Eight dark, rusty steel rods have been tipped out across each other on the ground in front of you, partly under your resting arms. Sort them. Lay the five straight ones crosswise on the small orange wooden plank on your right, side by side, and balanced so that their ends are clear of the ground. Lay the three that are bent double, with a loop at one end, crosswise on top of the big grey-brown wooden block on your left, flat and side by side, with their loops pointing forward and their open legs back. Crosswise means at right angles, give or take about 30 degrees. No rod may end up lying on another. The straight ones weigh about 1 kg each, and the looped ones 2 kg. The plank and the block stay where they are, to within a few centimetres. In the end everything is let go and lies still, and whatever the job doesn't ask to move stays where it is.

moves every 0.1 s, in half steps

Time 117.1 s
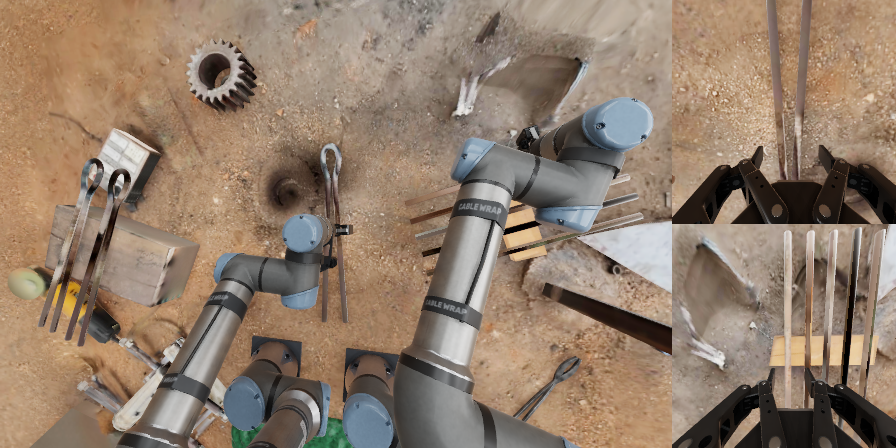C581 R580701287500600500530500405048 L459725247500600500400500497085

hold
L497498502
L497498502
L497498502
L497498502
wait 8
L500512500
L499520498
L499530498
L499538496
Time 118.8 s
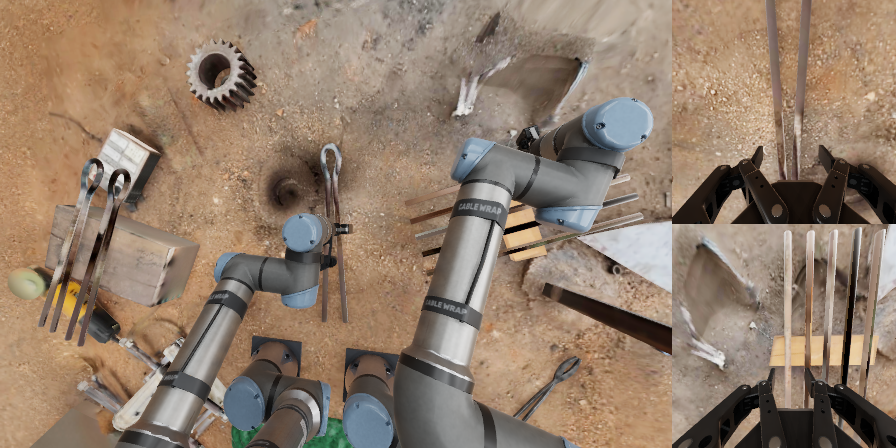C581 R580701287500600500530500405048 L458726247500600500400500497085

L499542496
L499542496
L499544496
L499544496
L499542496
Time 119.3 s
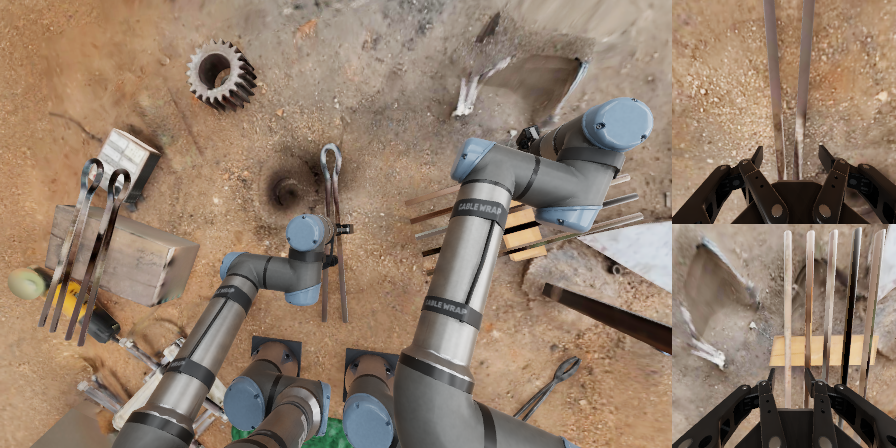C581 R580701287500600500530500405048 L458732247500600500400500497085

L499540496
L499534496
L499530496
L499522498
L499516498
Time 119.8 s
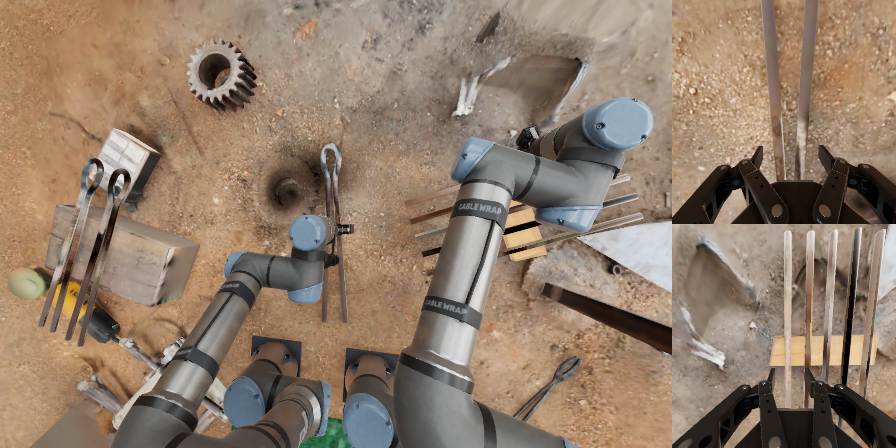C581 R580701287500600500530500405048 L458737247500600500400500497085

L499512498
L500508497
L499506496500500500460
L499504496500500500460
L499504496499500498460
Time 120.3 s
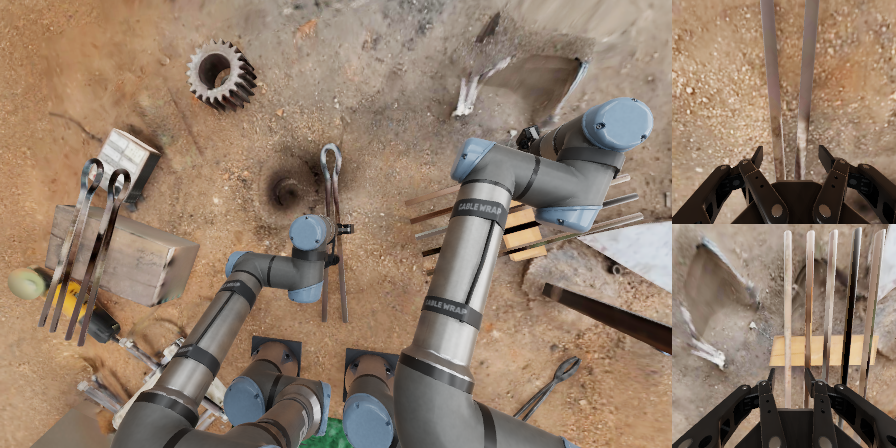C581 R580701287500600500530500405048 L458738247500600501400500497079

L499504496
L500502497499500498460
L500502497498500501460
L498502497498500501460
L498502497498500501460
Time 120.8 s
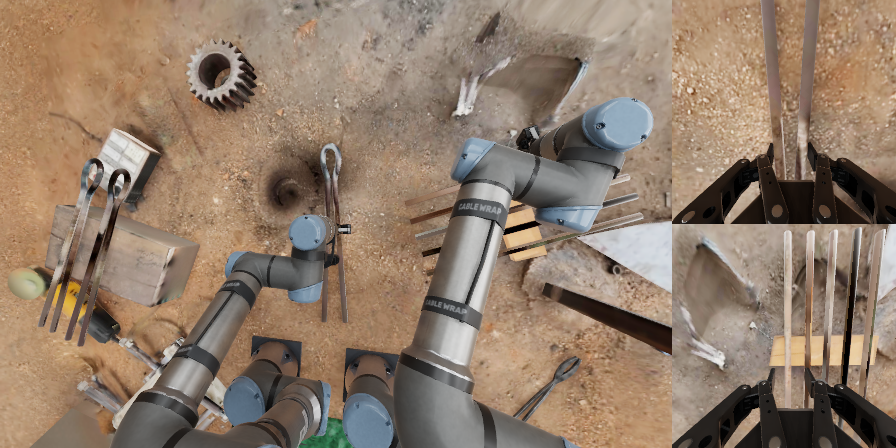C581 R580701287500600500530500405048 L458738247500600500400500497054

L498502497498500501460
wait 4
L499498498
L499492498
L499480498
L499468498
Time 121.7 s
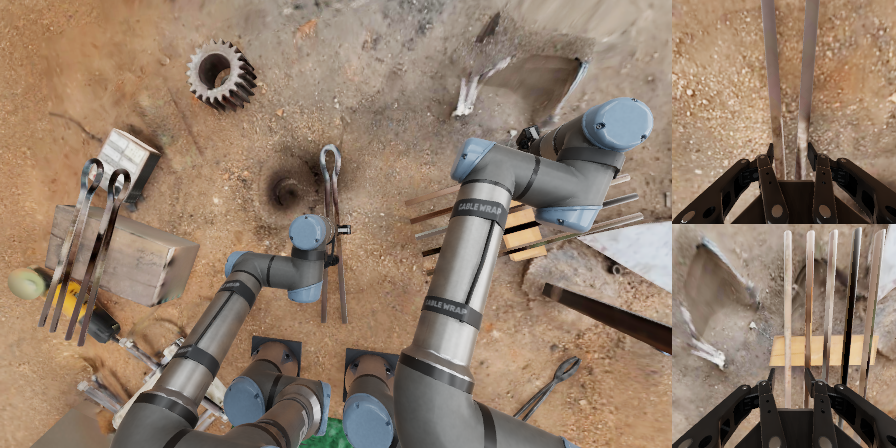C581 R580701287500600500530500405048 L458737246500600499400500497054

L501446502
L502428503
L502404503
L502384503
L502368503
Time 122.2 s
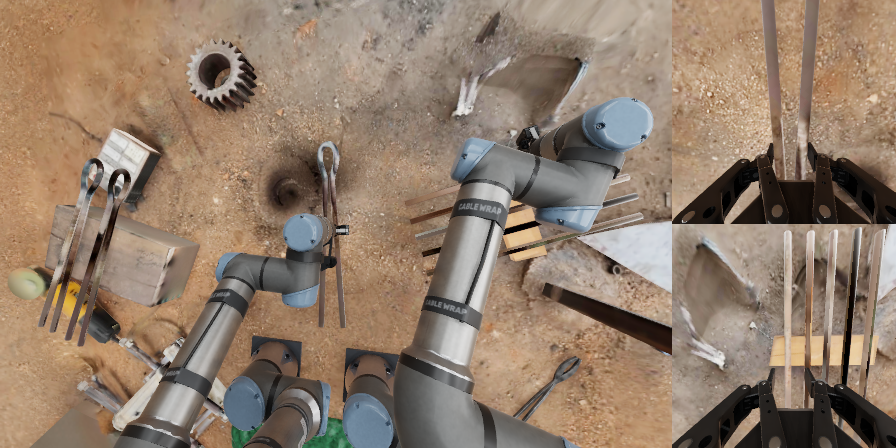C581 R580701287500600500530500405048 L458726246500600499400500497054

L500360503
L500356503
L501354502
L501352502
L501352502
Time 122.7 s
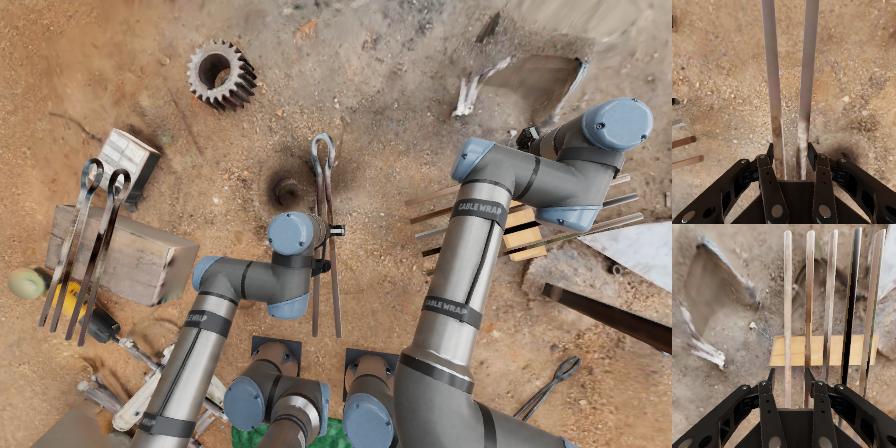C581 R580701287500600500530500405048 L458708246500600499400500497054

L501386502
L501420502
L501454502
L501474502
L500488503
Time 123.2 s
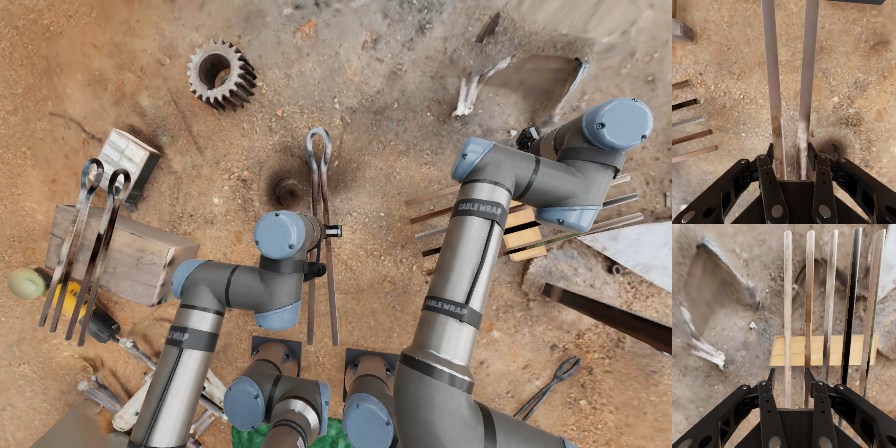C581 R580701287500600500530500405048 L458693246500600499400500497054

hold
hold
L500504503
L500504503
L500504503
L495504504
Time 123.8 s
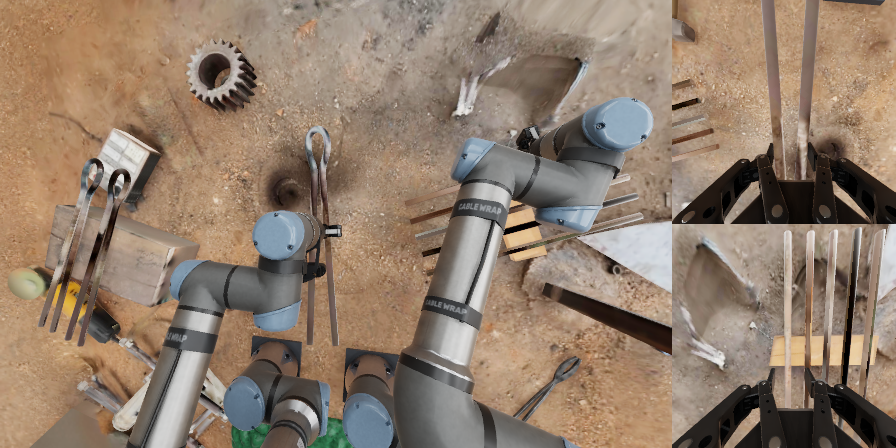C581 R580701287500600500530500405048 L458693247500600500400500497054

L480506510
L458504521500502500490
L428504534500506500490
L395504546500508500490
L363502558500510500490
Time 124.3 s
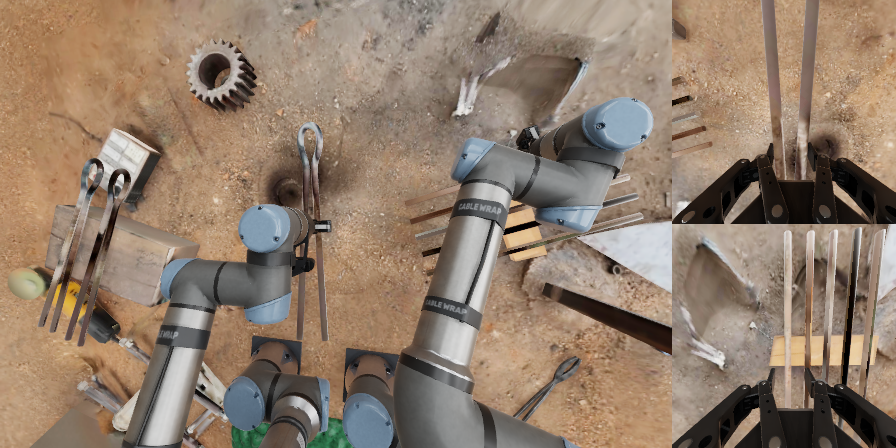C581 R580701287500600500530500405048 L450693250500600500400500499054

L330502563500512500490
L298502561500514500490
L271502554500516500490
L245500544500516500490
L299502528500512500490
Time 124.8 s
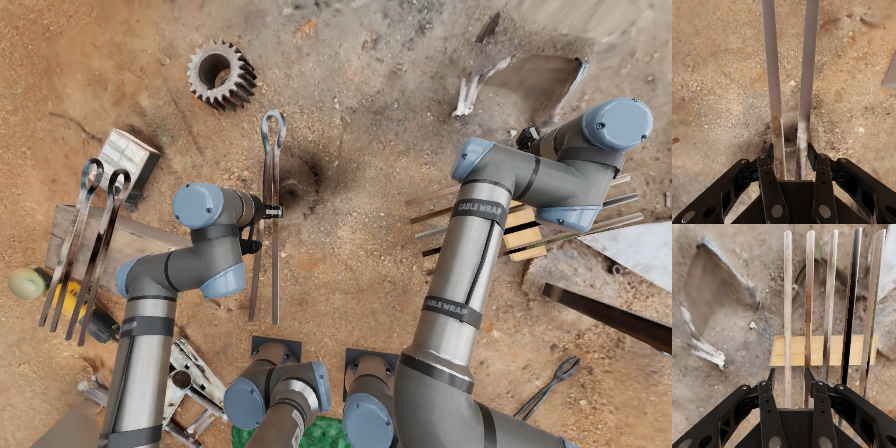C581 R580701287500600500530500405048 L420692259500600500400500506054

L285502516500514500490
L268502501499514498490
L238502484499516498490
L288502481499514498490
L275502464500514500490
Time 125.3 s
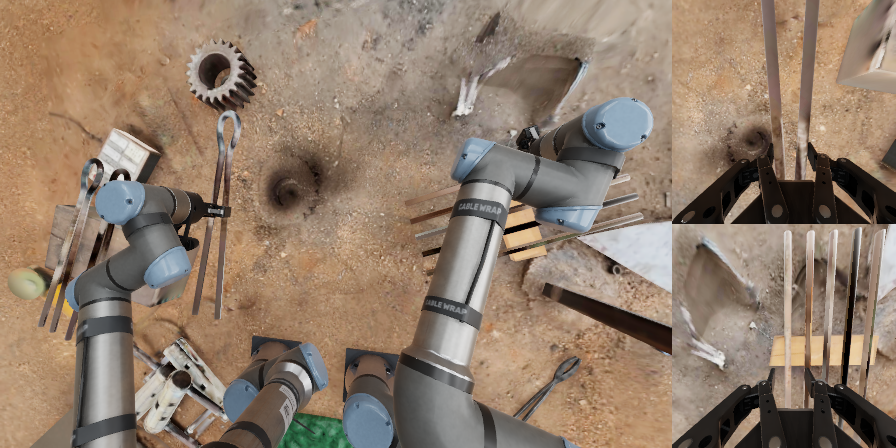C581 R580701287500600500530500405048 L386692259500600500401500513054

L266502445500514500490
L245502424500516500490
L297504432500512500490
L295504416500514500490
L298504401500514500490
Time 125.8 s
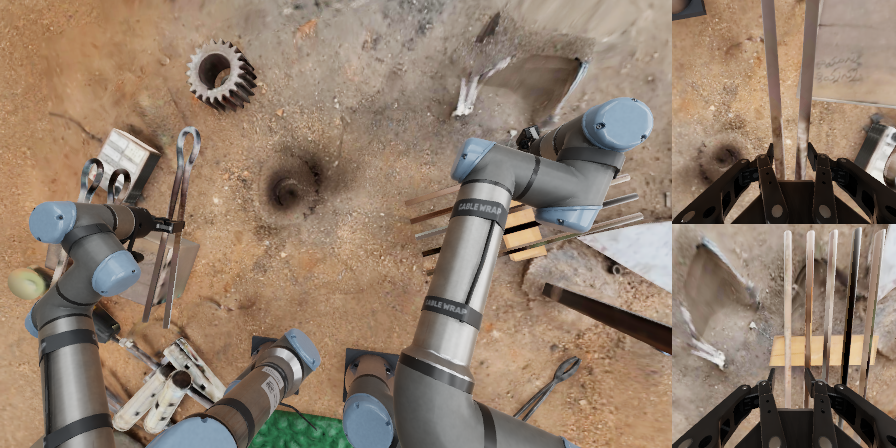C581 R580701287500600500530500405048 L353692250500600500402500521054

L292504386500514500490
L294504372500514500490
L308504367500514500490
L330504370500512500490
L358504381500512500490
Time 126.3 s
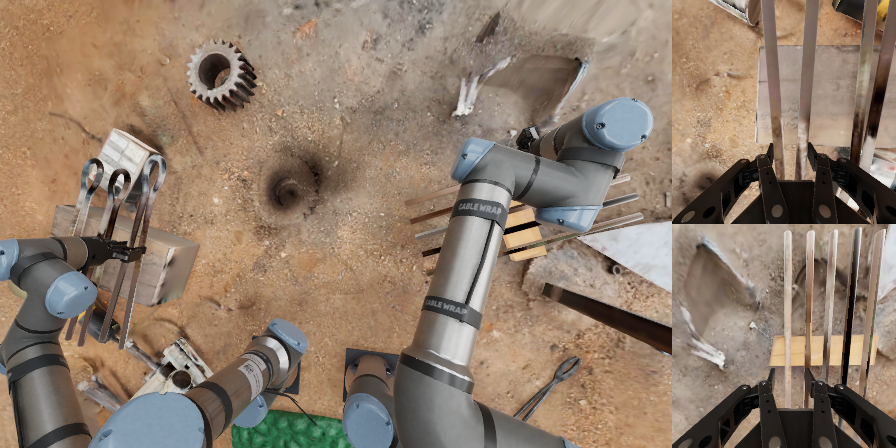C581 R580701287500600500530500405048 L323692232500600500404500527054

L390504400499508498490
L422504426499506498490
L451504452
L471504472
L486504485
